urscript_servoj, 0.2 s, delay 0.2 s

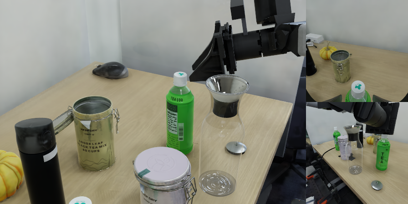R joints -43 103 90 -11 -55 -21, 441 -235 216, 94 24 -24, 25 -97 1, 58. Camera 201 494 555, 38 -79 -48, -90 -43 0
servoj([-0.7542, 1.7990, 1.5698, -0.1958, -0.9617, -0.3633])
rq_move(56)

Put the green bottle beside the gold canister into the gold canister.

servoj([-0.6833, 1.8929, 1.6093, -0.1260, -0.8886, -0.3065])
